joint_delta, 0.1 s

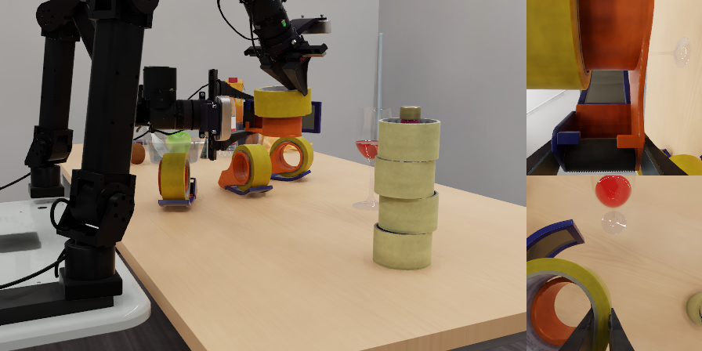R joints 29 97 102 -59 6 8, 393 -112 245, 52 19 -83, 33 -94 -2, 12. L joints -54 99 40 59 -42 92, 360 24 191, 98 -19 -3, -2 2 -100, 60. Camera -103 -1048 288, 41 89 -18, 91 -42 0

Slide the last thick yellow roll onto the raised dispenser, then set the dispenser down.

R496538553442493501488 L499501499502504501459
